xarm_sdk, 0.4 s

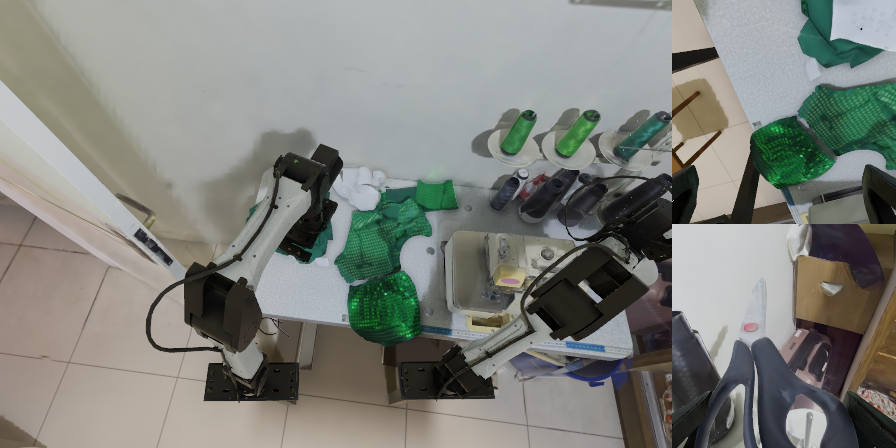R 298 -723 284, 30 -90 -31, -95 -31 -3, 74. L 275 84 290, 0 1 -100, 90 -43 -1, 98. Camera -81 30 1048, 46 0 -89, -1 -100 0
right.set_servo_cartesian([298.0, -723.2, 283.7, -174.9, -71.7, -76.8])
right.set_gripper_position(640)
left.set_servo_cartesian([275.3, 83.8, 289.6, -179.6, -0.5, 64.6])
left.set_gripper_position(845)

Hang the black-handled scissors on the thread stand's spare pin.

right.set_servo_cartesian([300.1, -737.4, 263.0, -180.5, -68.6, -71.3])
right.set_gripper_position(502)
left.set_gripper_position(850)
